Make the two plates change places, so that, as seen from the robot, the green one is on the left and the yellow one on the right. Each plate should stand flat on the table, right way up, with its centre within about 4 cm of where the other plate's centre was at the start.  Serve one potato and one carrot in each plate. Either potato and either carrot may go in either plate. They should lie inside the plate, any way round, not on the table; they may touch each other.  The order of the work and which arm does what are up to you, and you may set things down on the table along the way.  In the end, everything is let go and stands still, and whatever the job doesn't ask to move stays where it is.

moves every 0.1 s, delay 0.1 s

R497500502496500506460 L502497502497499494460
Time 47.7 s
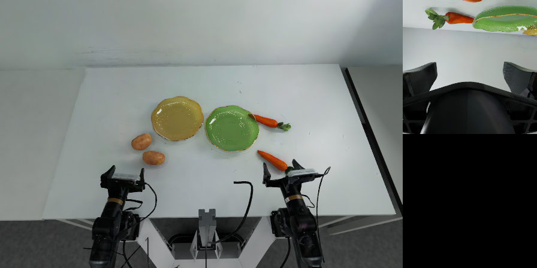C561 R568709333491527596401505489102 L428712328507536593401494509102

R495499503493501513460 L504494504495497488460
R489498508486503524460 L509488510490493476460
R485495512482505532464 L514481516487491468465
R480496518478508537478 L518480524485487461479
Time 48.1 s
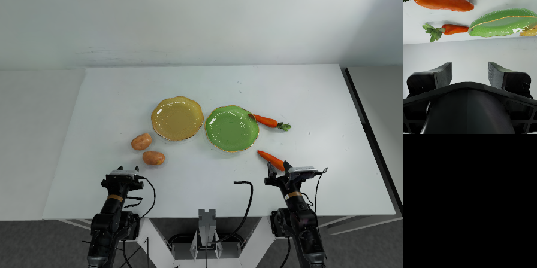C561 R565711334487540591402483493039 L430711330510546588401514504040

R478498521476511539493 L521482529483484459493
R475504525474515538500 L524489535481481459500
R473509527473517536500 L528494539480479460500
R471517529472521532500 L532502542479477463500
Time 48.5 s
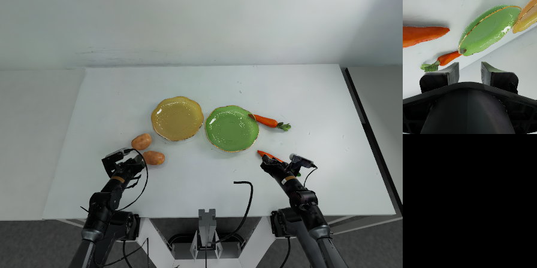C561 R557714340477560577420444519033 L436709340517560578419554477033

R470522530472523529500 L534508545479475465500
R469530529472525526500 L538519546478474467500
R467535528472526524500 L542527545478473469500
R473532521478521517500 L543535541478473472500
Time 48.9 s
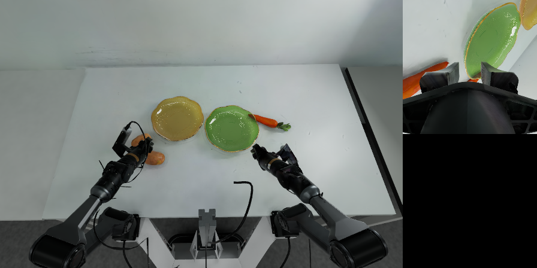C561 R547724348475577558450438561033 L447716354520573565455566440033

R478526516483517512500 L543541537479473474500
R487514509491510507500 L535534528485478481500
R493505506497505504500 L527527520489483486500
R497500504 L517514511494490492500
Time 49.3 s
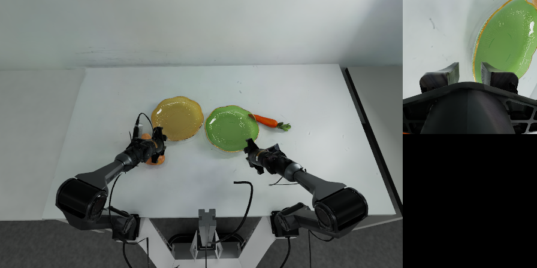C561 R542731351476584549465445576033 L458729363521581554489557419033

R497498503 L510505507498496496500
R498499503 L506499504
R498499502 L505498503
R498499503 L505498502
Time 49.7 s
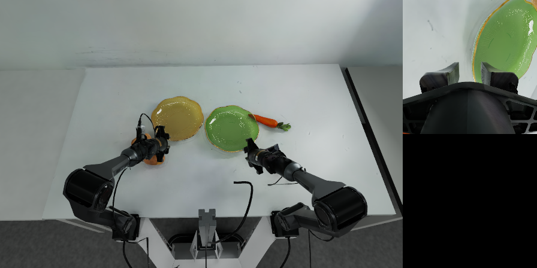C561 R542731351476583550467445576033 L459730364521582553494556417033

R498499502 L505498502
R498499502 L505498502
R498499503 L505498502
R499499503 L505498502
R499499503 L505498502
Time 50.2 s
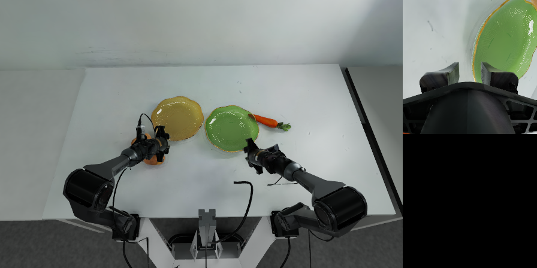C561 R542731351476583550467445577033 L459730364521582553494556417033

R499499503 L505498502
R498499502 L505498502
R498499502 L504499502
R499499503 L502500501
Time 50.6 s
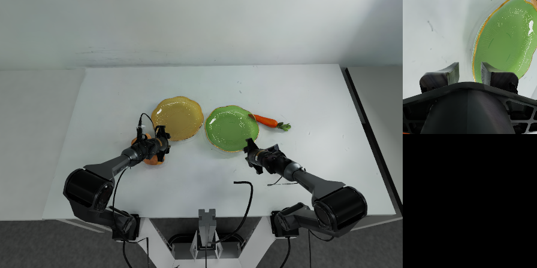C561 R542731351476583550467445577033 L460730365522582554494556417033

R499499503
R499499503
R498499502
R499506511501499498500 L505509505
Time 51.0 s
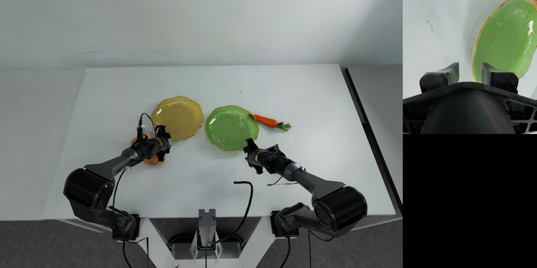C561 R542731351476583550467445576033 L461730365522581554494556418033

R500513520501501497500 L510518510499501499500
R497520526 L512525515
R494523527 L512527518
R494521523 L509523517
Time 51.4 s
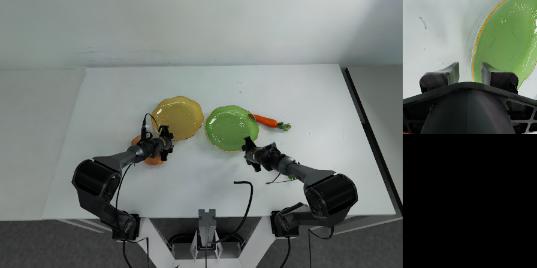C561 R541738357478584549467446577033 L464738369523582552494555417033

R494517519 L507518515
R496509513 L504510509
R498503508 L502504505
R500499505502500499467 L501500502500500500468
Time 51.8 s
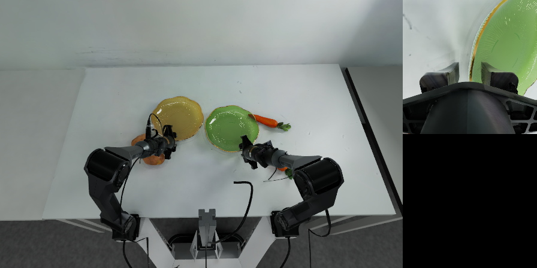C561 R540743360477584549466446577033 L465743372523582553494555417033

R500499504502500498467 L501499501500500500468
R500499503501500498482 L500499501500500500483
R499499503
R498498503
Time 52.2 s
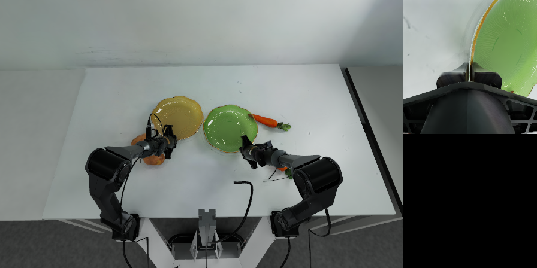C561 R540743361478584549467446577004 L465743372523582553494555417006

R498498504
R499484503 L500487500
R499469503 L500476500
R498458502502499499497 L493454498501499500496
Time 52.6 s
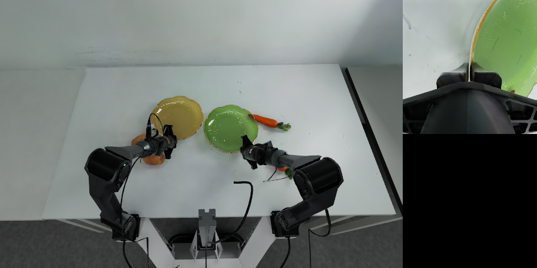C561 R540741359477585547466448578004 L465742372522583551494553416006

R500452506504501499497 L488434499502497499496
R501464507505500499497 L472428498503493499496
R499479506504499499497 L457432496503489499496
R498488505503499500497 L443446492502485500496
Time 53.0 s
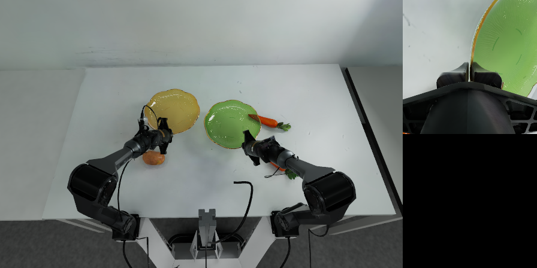C561 R541732360479585548467448578004 L459721370520582553500554416006

R497490505503499500497 L436456490502483500496
R497490507504499501497 L446467491502485500496
R497489508504498501497 L458475493502488501496
R497489508505498501497 L477485496501494501496
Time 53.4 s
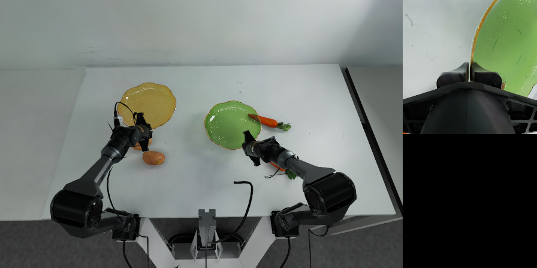C561 R541732359480586547466449579004 L441710367510582556515554417006

R496489508505498501497 L489490499502497500496
R496489508505499501497 L495492502
R496489508505499501497 L497491503503500500496
R497489508505499501497 L498492503503500500496
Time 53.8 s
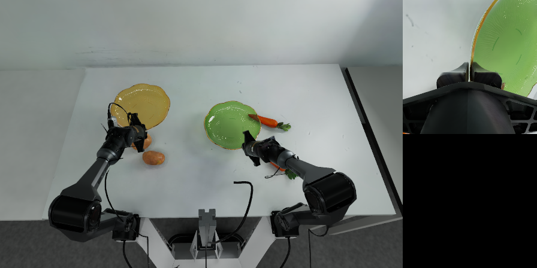C561 R541732359480586547467449579004 L439710366508583555516553417006

R497489508505499501497 L498492503503500500496
R497489508505498501497 L498492503503500500496
R497489508505498501497 L498492503503500500496
R496489508505498501497 L498492503503500500496
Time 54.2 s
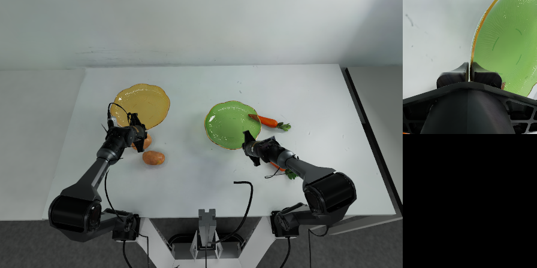C561 R541732359480586547466449579004 L439710366508583555516553417006

R496489508505499501497 L498492503503500500496
R496489507505499501497 L499493503
R497489508504499501497 L499494502
R497489508505499501497 L500496502
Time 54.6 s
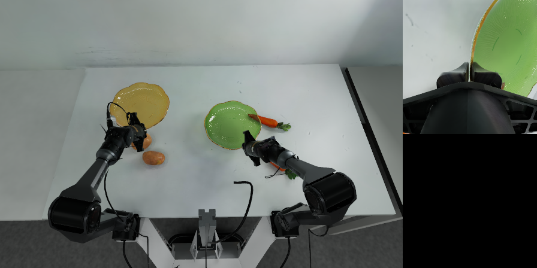C561 R541732359480586547467449579004 L438708366508582556517555418006

R496489508505498501497 L500498501
R496489507504499501497 L500498501
R497489508505498501497 L500498501
R497489508505499501497 L500498501
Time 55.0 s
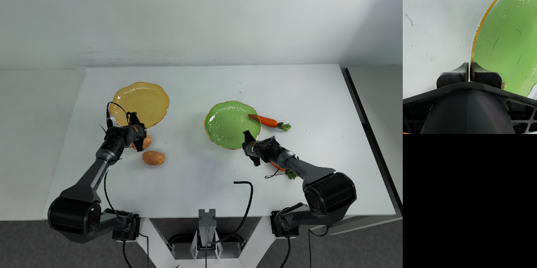C561 R541732359480586547467449579004 L438708366508582557517555418006

R496489508505499501497 L500498501
R496489508504499501497 L500498501
R497489508504499501497
R497489508505498501497
